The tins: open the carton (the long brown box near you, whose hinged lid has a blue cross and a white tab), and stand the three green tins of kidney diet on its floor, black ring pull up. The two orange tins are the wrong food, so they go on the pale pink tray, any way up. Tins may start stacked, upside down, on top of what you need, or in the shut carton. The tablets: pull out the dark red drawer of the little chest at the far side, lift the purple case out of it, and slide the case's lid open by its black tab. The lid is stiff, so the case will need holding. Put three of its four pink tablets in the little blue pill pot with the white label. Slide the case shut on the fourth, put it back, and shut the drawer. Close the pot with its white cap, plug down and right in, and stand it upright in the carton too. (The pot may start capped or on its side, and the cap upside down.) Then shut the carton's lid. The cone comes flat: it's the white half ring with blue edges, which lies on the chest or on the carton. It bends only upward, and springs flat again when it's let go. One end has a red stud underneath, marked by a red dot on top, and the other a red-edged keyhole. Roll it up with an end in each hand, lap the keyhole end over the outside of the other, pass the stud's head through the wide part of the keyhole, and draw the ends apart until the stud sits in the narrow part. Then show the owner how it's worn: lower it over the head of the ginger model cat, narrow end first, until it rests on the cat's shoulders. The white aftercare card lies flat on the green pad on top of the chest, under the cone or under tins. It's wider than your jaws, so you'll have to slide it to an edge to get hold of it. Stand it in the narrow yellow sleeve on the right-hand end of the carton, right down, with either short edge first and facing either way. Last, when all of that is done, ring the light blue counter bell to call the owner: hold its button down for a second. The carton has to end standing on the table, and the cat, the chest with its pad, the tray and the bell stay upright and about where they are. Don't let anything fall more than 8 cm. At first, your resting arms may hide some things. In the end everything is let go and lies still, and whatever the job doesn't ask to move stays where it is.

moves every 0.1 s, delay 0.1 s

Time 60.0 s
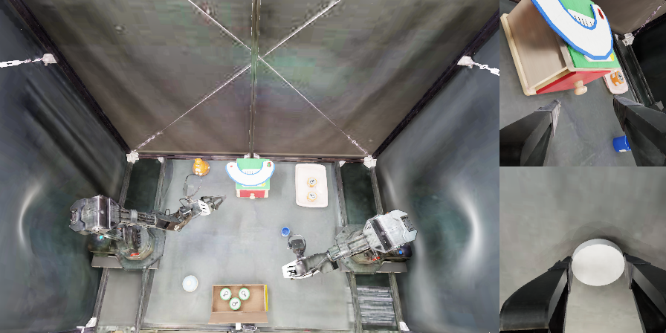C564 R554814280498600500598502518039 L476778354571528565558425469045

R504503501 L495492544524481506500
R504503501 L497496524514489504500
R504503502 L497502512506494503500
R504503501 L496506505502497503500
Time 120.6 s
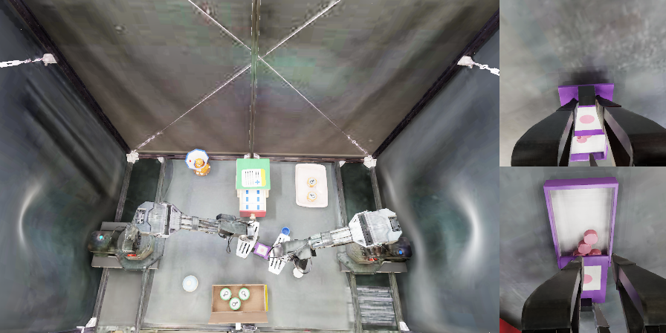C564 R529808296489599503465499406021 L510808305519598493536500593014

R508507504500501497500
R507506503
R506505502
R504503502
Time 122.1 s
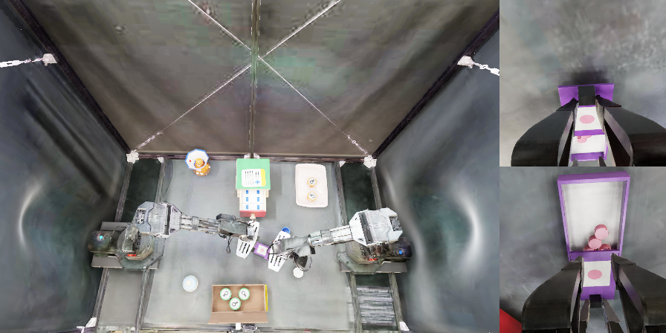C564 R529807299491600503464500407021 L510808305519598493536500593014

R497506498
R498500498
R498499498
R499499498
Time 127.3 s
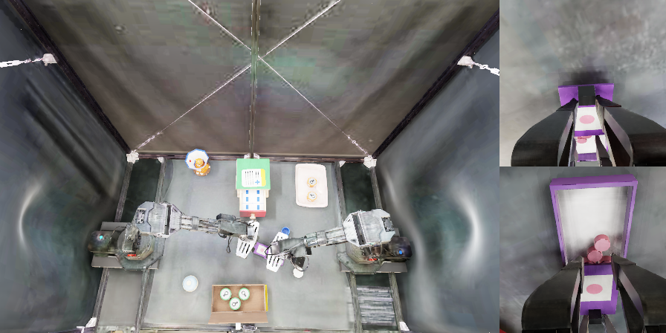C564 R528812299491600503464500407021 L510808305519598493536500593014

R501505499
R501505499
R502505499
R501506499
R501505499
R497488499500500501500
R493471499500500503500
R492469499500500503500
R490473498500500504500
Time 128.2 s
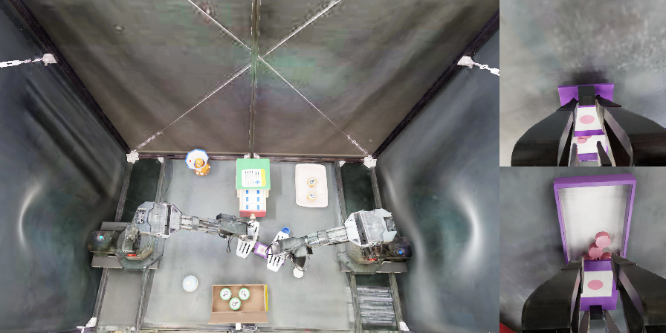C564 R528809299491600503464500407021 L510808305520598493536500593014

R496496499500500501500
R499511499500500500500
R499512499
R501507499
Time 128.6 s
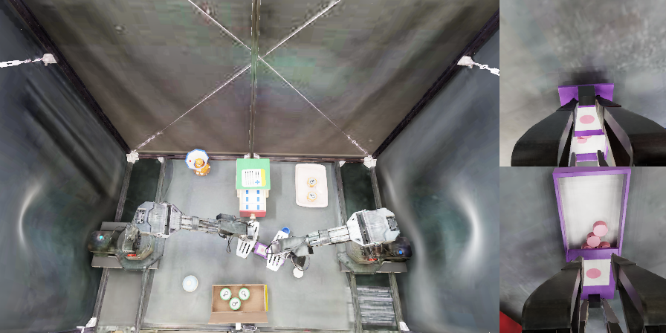C564 R528808299491599503464500407021 L510808305520598493536500593014

R500502498
hold
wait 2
R504495494500499501500
R508490488
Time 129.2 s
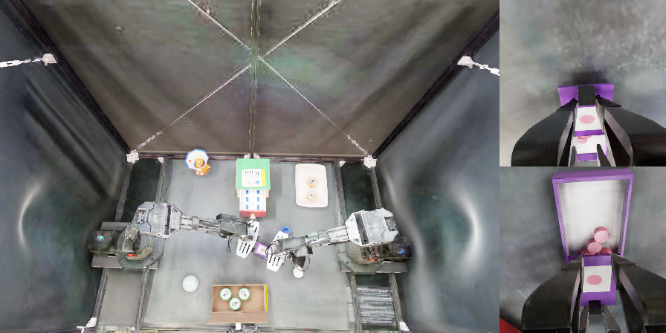C564 R528809299491600503464500407021 L510808305520598493536500593014

R508497490
R506507497500499500500
R503508501
R501504501
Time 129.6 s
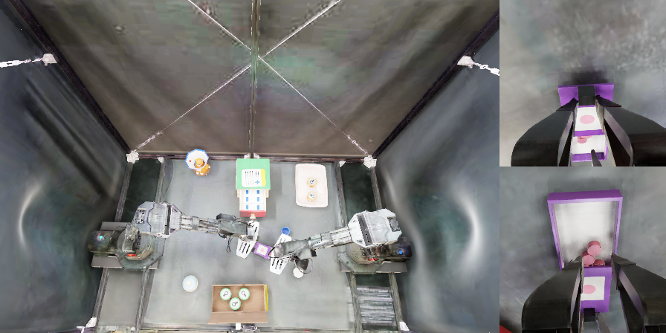C564 R531810296491600503465500406021 L510808305520598493536500593014

hold
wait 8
R500502503500501500495
R499504505500502500495
R499507502
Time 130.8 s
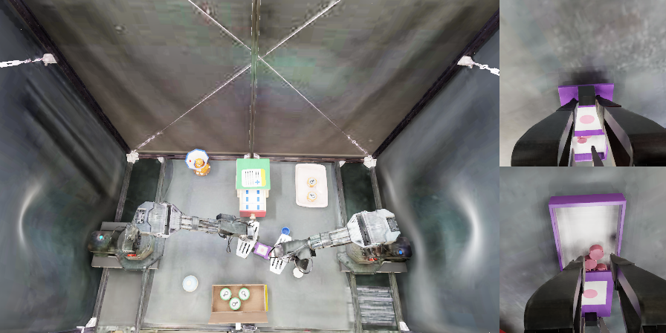C564 R531811297491600503464500407018 L510808305520598493536500593014

R499509498500499500500
R500507497
R500503497
R501501498
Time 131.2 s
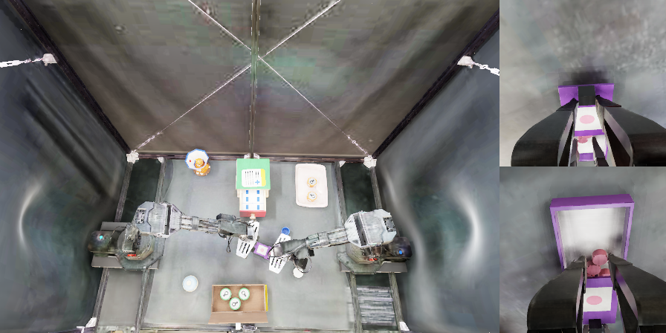C564 R531813298491600503463500407016 L510808305519598493536500593014

R502501498
R501501498
R500501498
R501500497
R500499498
hold
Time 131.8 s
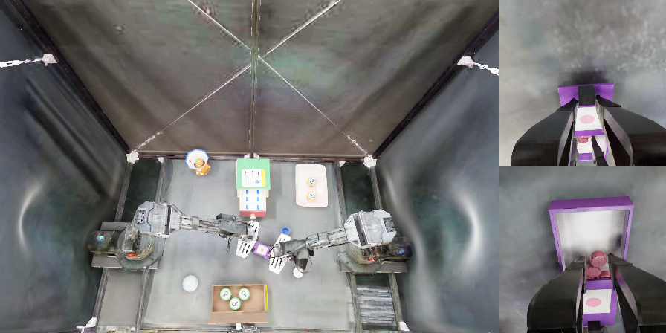C564 R531814297491600503464500407016 L510808305519598493536500593014

hold
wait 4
R499499500500500501493
R499499500500500501493
R500500500
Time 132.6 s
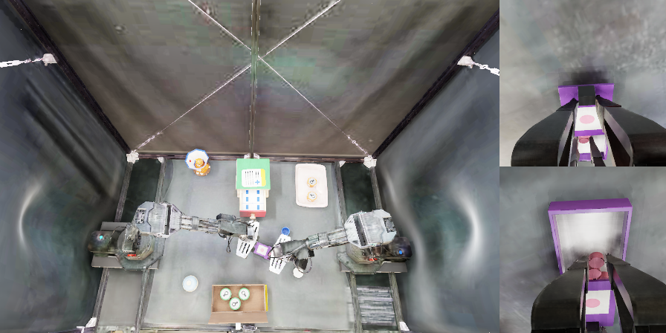C564 R531814297491600503464500407012 L510808305519598493536500593014

hold
hold
hold
R498483503500502502500
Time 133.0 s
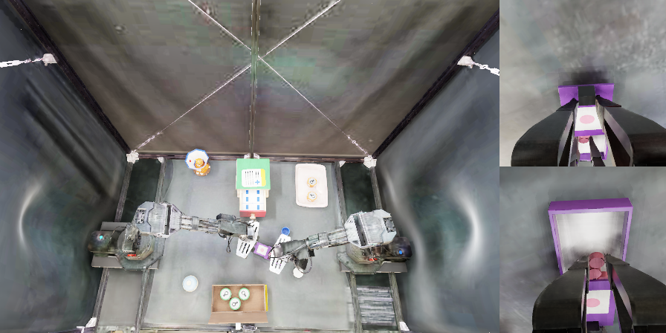C564 R531814297491600503464500407012 L510808305519598493536500593014

R495467508500503503500
R508462522500508502500
R518463535500512501500
R529477547499516500500
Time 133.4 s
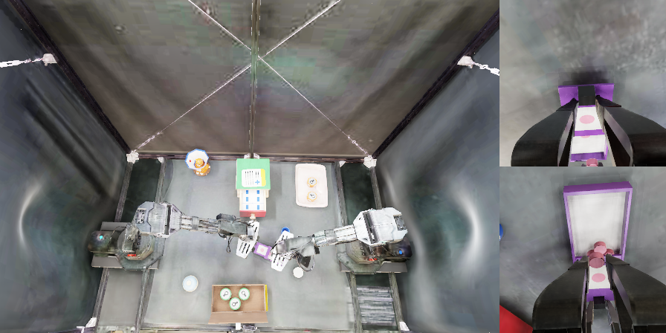C564 R533804301489599504461499408012 L510808305519598493536500593014

R533490552499517499500
R529499545500515499500
R524502536500512499500
R516508521499507498500
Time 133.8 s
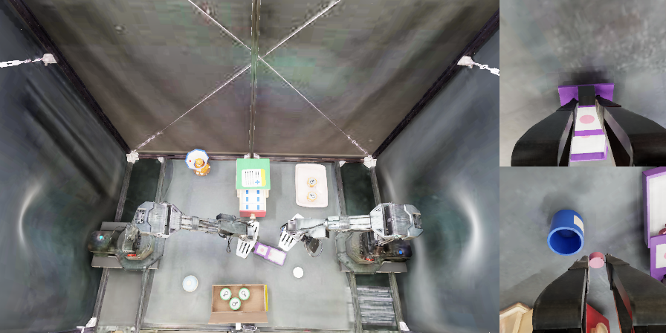C564 R543800317490599506444499417012 L510808305519598493536500593014

R510514512499504497500
R505515504
R503515500500500498500
R501511500
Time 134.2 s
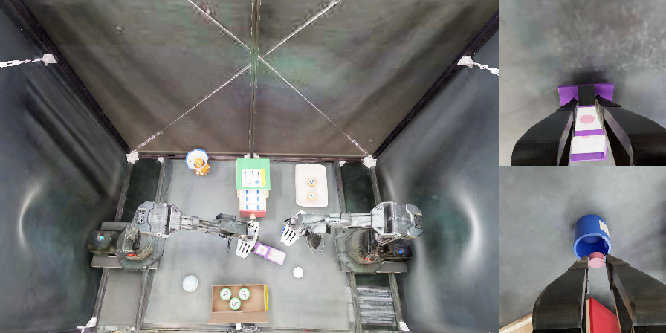C564 R546802321491599506441500419012 L510808305519598493536500593014

R501508500
R501506499
R501504500
R502504499
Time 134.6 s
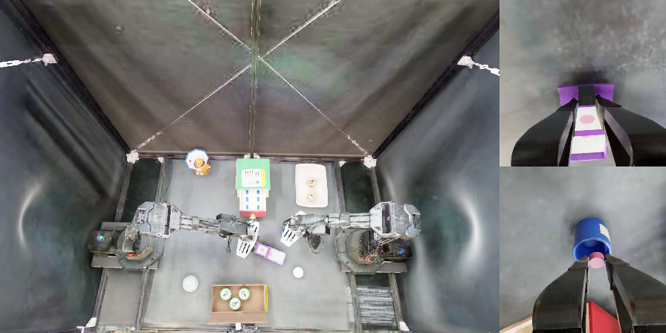C564 R546804321491599506441500419012 L510808305519598493536500593014

R501504500
R501503500
hold
hold
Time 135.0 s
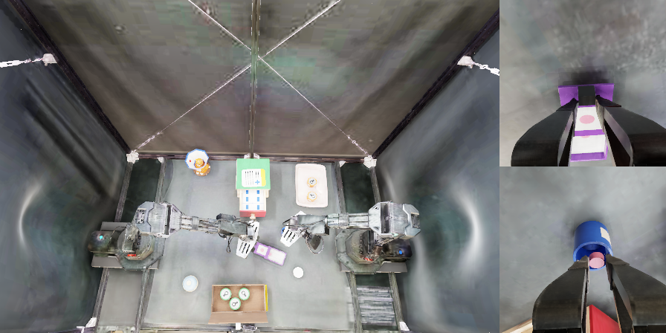C564 R546805321492600506441500419012 L510808305519598493536500593014

hold
R500501500500500500508
R499500500500500500508
R500500500500500500506
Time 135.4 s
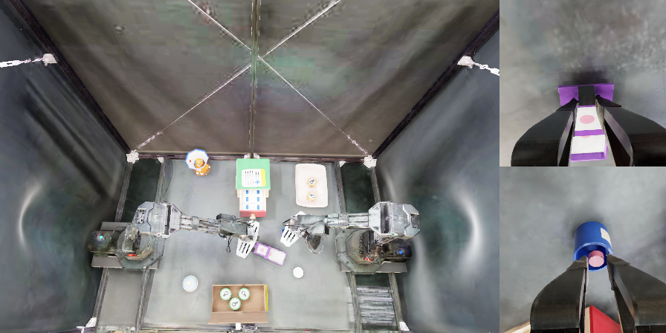C564 R546805321492600506441500419016 L510808305519598493536500593014

hold
hold
hold
R489495491501496503500
R479490480502491505500
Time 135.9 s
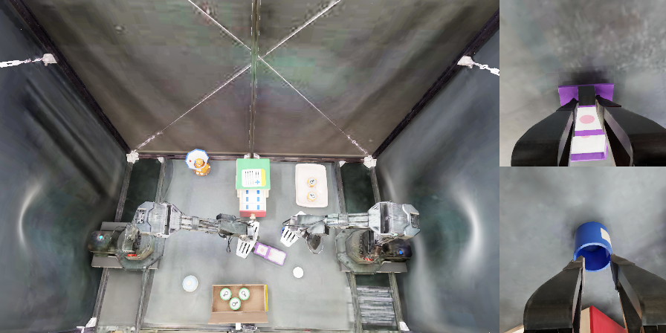C564 R546805320492600506441500419019 L510808305519598493536500593014

R466491464504484508500
R459494454505481510500
R462502455504483509500
R465507460503487507500
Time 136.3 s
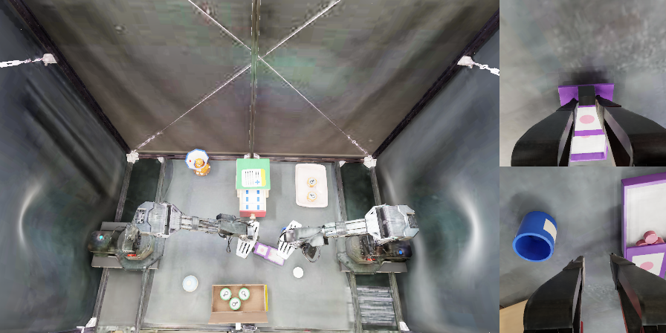C564 R536804308484598508456500410019 L510808305519598493536500593014

R475509475502493505500
R482509484501496504500
R491510494500498502500
R498513499500500500500
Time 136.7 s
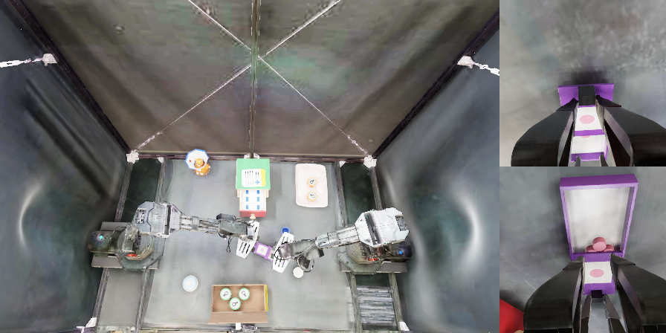C564 R530808299479597508464500407019 L510808305519598493536500593014

R499508500
R500504501
hold
hold
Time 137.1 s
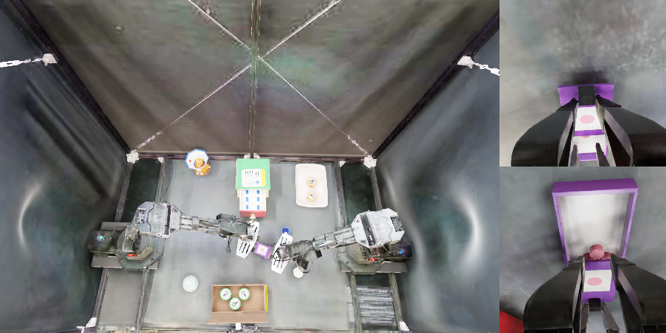C564 R529811299479597508464500407019 L510808305519598493536500593014

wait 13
R499502500
R498506501
R498508500
R498509500
R499507500
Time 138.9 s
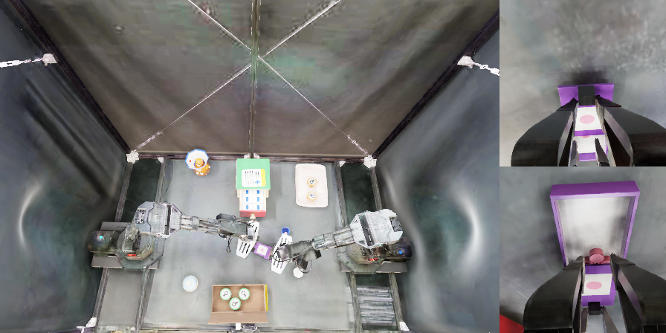C564 R529812299479597508465500407019 L510808305519598493536500593014

R499505501
R499503501
R500502500
hold
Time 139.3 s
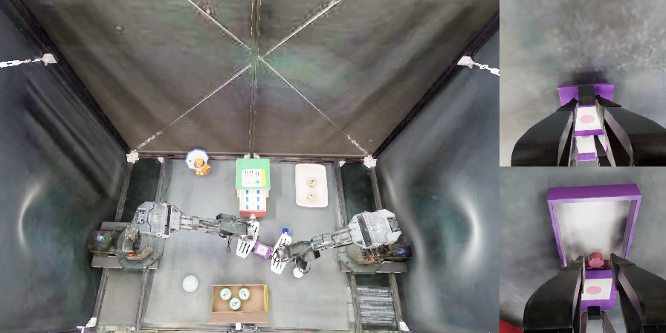C564 R528813299479597508465500406019 L510808305519598493536500593014

hold
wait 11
R500499500500500500490
R500499500500500501490
R500499500500500500494
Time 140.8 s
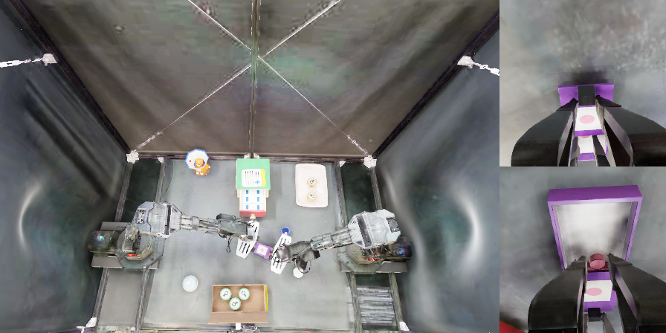C564 R528814299479597508465500407014 L510808305519598493536500593014

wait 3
R500496498500500501500
R500491497500500503500
R502488497
R504486496
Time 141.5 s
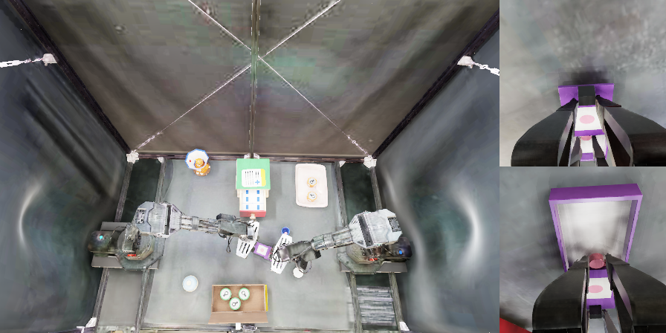C564 R529812299478597508464499407012 L510808305519598493536500593014

R508475507500503501500
R513466519500506500500
R525470538500512500500
R535479554500517500500
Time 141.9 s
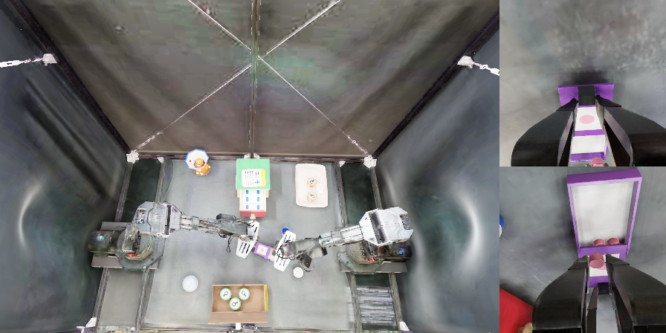C564 R532804303477597509459499409012 L510808305519598493536500593014

R536490552500517500500
R533497545500515499500
R523506527500509498500
R515512516500505497500
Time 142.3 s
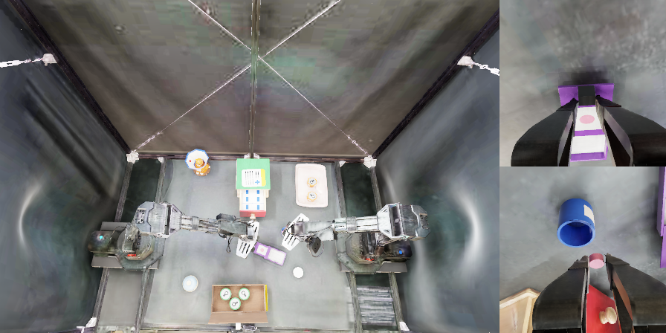C564 R543800320479597514442499419012 L510808305519598493536500593014

R507514504
R503514499499499499500
R501511498
R501507499
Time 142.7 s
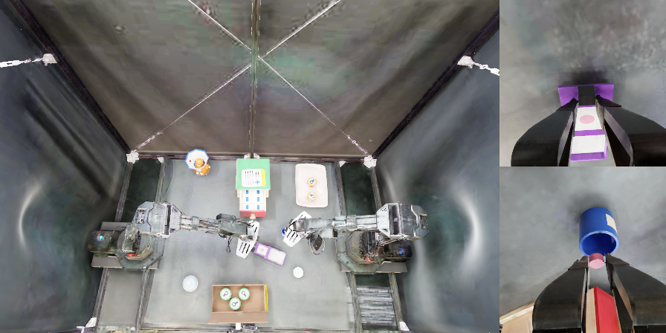C564 R545803323481597514440499420012 L510808305519598493536500593014

R502505499
R502504499
R502504499
R502504500
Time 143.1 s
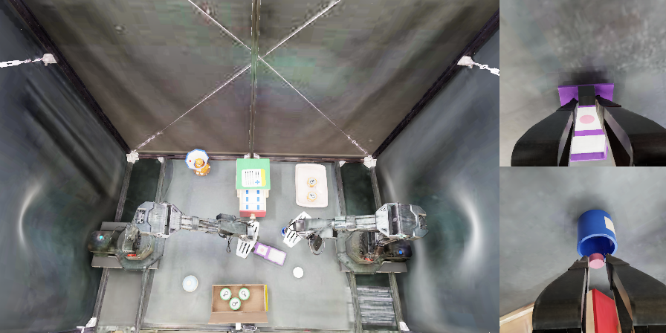C564 R545804322480597513440499420012 L510808305519598493536500593014

R501502500
hold
hold
hold
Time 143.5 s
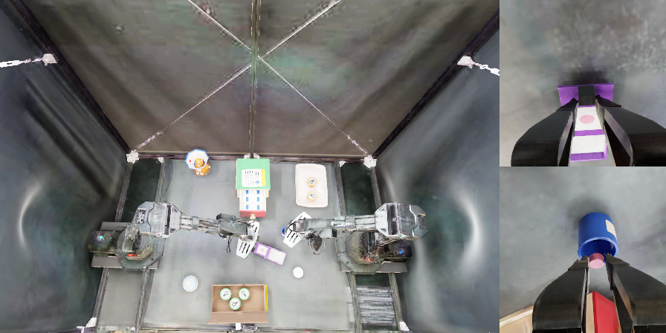C564 R546805322481597513441500419012 L510808305519598493536500593014

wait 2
R501500499500500500508
R499499499501500500508
R500500500500501500506
hold
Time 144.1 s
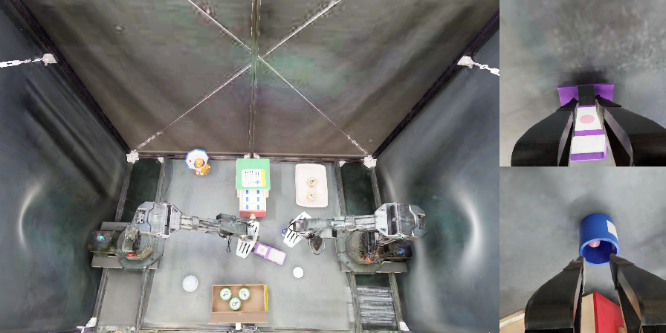C564 R546805323481597514441500420019 L510808305519598493536500593014

hold
hold
L498503500501501504490
L496504500502501506490
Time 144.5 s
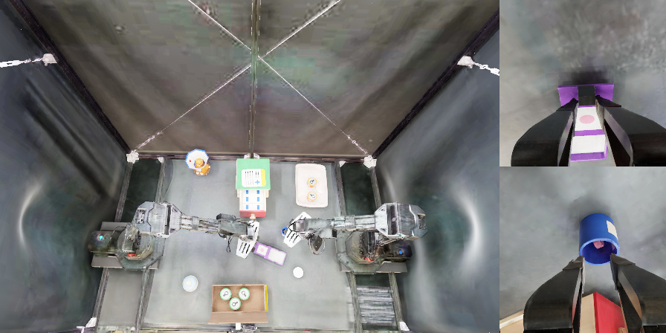C564 R546805323481597513440500420019 L510808305519598493536500593014

L496499501503500509490
L495495501504500511490
L494491501505500513490
L494489501505501514490
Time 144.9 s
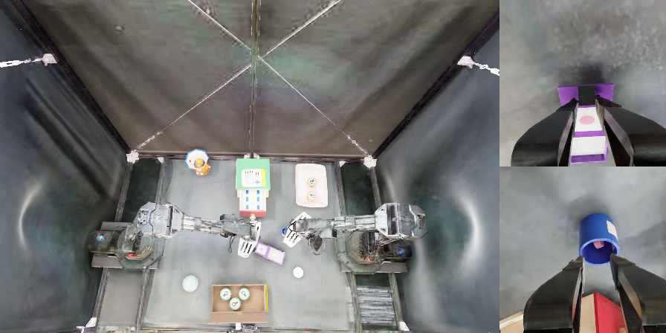C564 R546805323481597513440500420019 L510805306510599496536500593014

L494488501505501515490
L495487501506500515490
L494488501506500514490
L494488500506500514490
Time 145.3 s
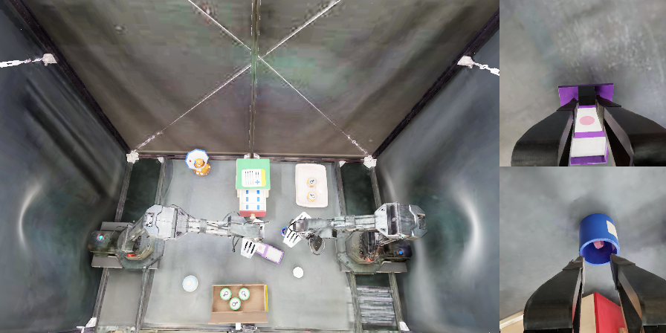C564 R546805323481597513440500420019 L508800307494600502537500593014

L494490500505500513490
L495490501505500512490
L496491501505500511490
L495491501505500511490
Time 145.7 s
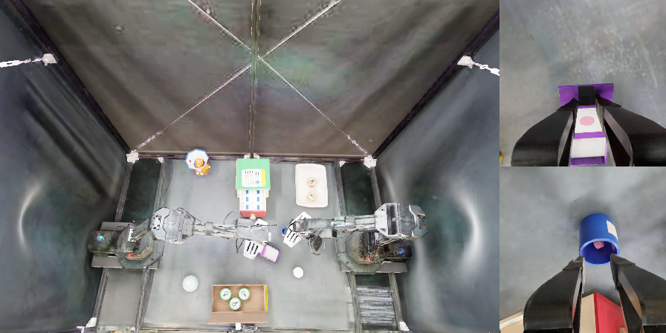C564 R546805323481597513440500420019 L507796307481598508537500593014

L496492501504500510490
L496492501504500509490
L496494501504500509490
L497494501504500508490
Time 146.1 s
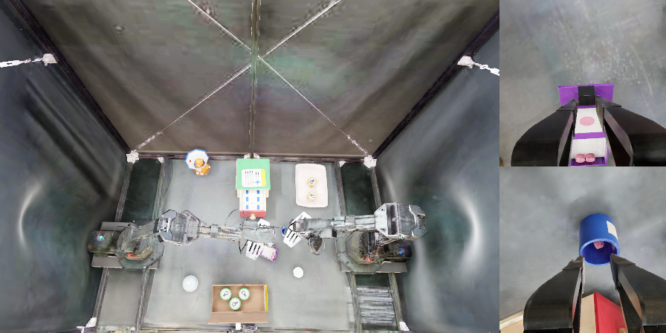C564 R546805323481597513440500420019 L506793307470595512537500593014

L498493500503500506490
L498494500502500504490
L499492500
L500493500
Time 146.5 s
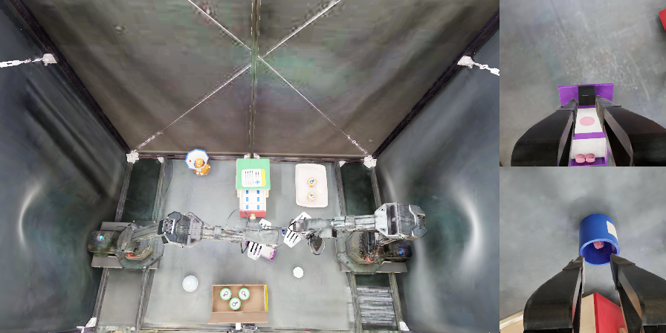C564 R546805322481597513440500420019 L505790308465592514537500593014

L500497500
L500497500
hold
hold
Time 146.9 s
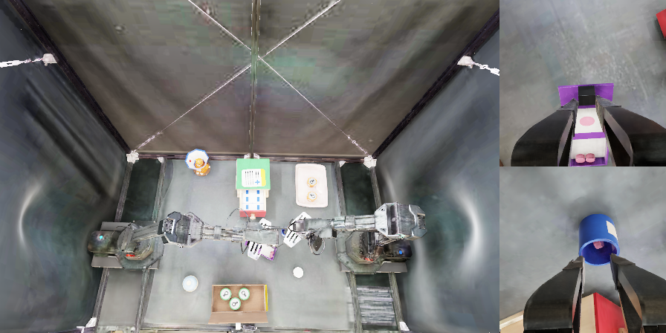C564 R546805322481597513440500420019 L505789308464592514536500593014

hold
hold
hold
hold
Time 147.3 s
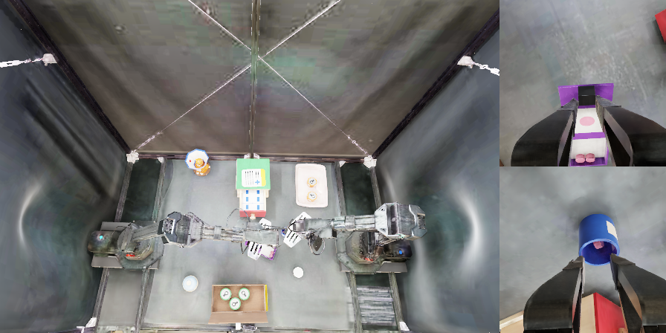C564 R546805322481597513440500420019 L505789308464592515537499593014

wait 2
L501506501498499494490
L502512504495498488490
L503513502493499484490
L504512502493498482490
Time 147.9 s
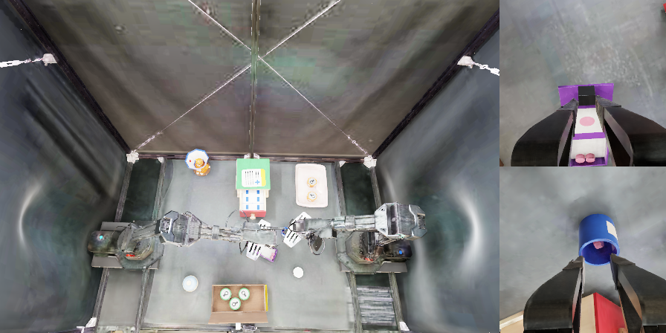C564 R546805322481597513440500420019 L506793307471595512538500593014

L504514501493498482490
L505514500493499482490
L505515500493499482490
L505515501493499482490
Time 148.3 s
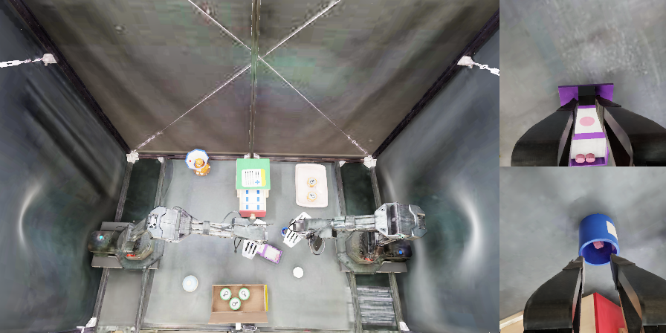C564 R546805322481597513440500420019 L508799307491599504537500593014

R494496487499495498481 L504514501494498484490
R489491475498491496481 L503512502495498487490
R487493456495485493492 L502510502495498489490
R487497444494481490500 L503509502496499490490
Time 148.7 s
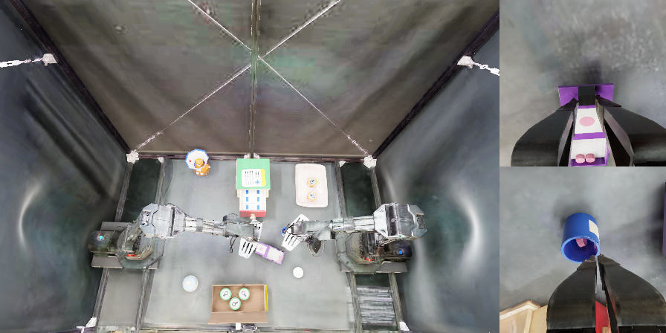C564 R543803317483598511446500416000 L509805306508600497537499593014

R489504446494484491500 L501505502497499493490
R491510452496488493500 L499501502499498496490
R495512469497494496500 L500499500499499499490
R496512480498497498500 L500502497
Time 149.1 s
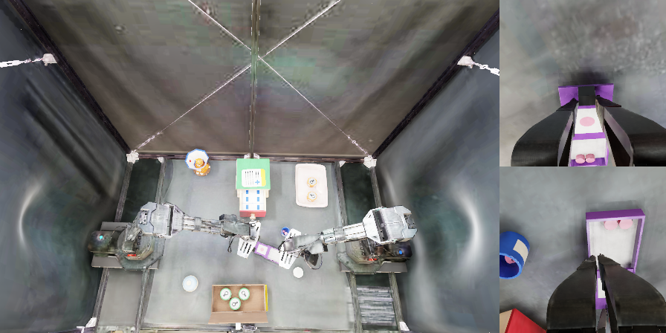C564 R539805299492600503463499407000 L510808306515599495537499593014

R501514492 L501501498
R505516499500501498500 L502501499
R506511501
R507508502
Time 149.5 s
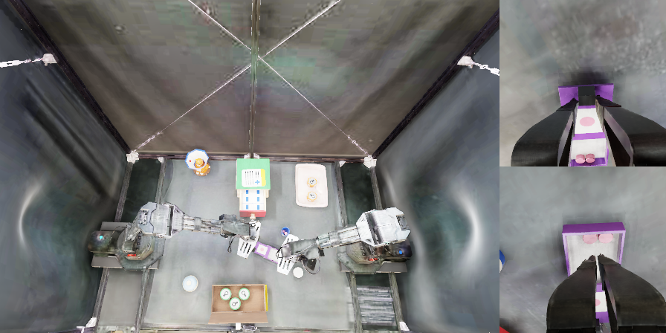C564 R538809295492600501464499407000 L510808306515599495537500593014

R507505501
R507503502
R507503502
R507503502
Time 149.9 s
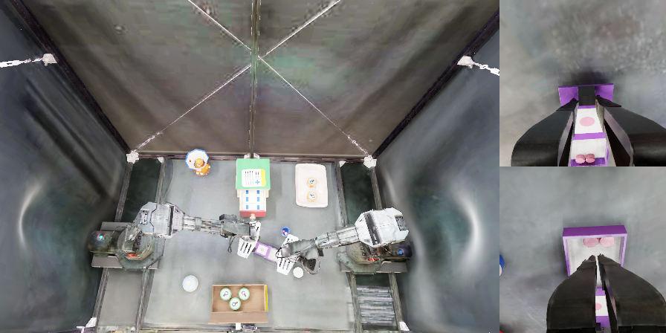C564 R539810295493600502464499407000 L510808306515599494537500593014

R505502501
R503501501
hold
hold
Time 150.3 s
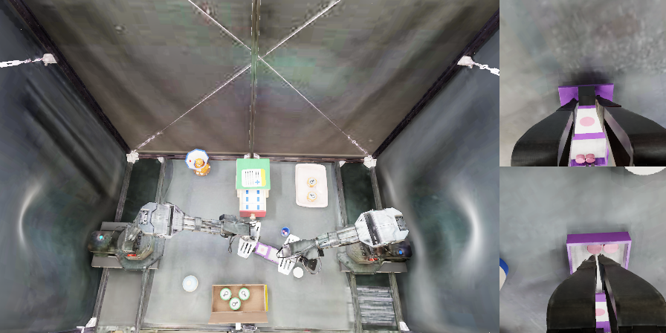C564 R540811296495600502464500407000 L510808306515599494536500593014

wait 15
R500500500
R502500500
R503502501
R503504501
R502505500
R501507500
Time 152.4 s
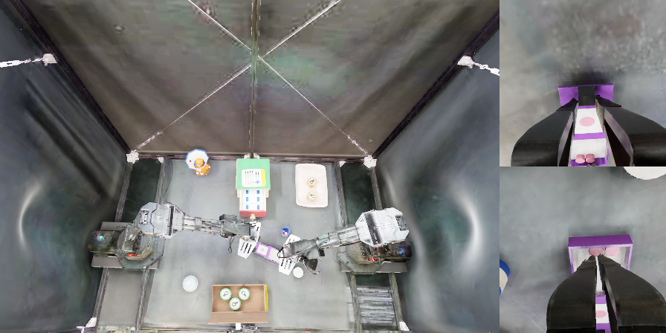C564 R541811296494600502464499407000 L510808306515599494536500593014

R501506500
R502505500
R502505500
R501503501
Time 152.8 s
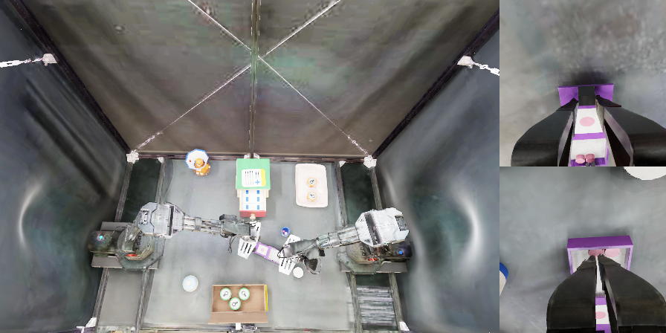C564 R540811296493600501464499407000 L510808306515599494536500593014

R501504501
R502503500
hold
hold
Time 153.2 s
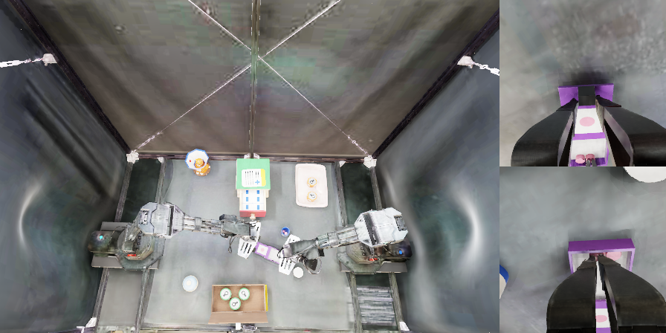C564 R541812296494600502464499407000 L510808306515599494536500593014

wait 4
R494499503
R488498506500501501500
R485497505
R483497506
R484497505
R484497504
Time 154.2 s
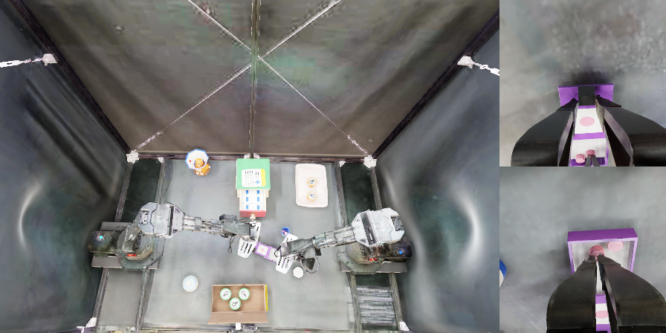C564 R538812297495600502463500407000 L510808306515599494536500593014

R488497503
R491497503
R492489501500500503500
R491480501500500504500
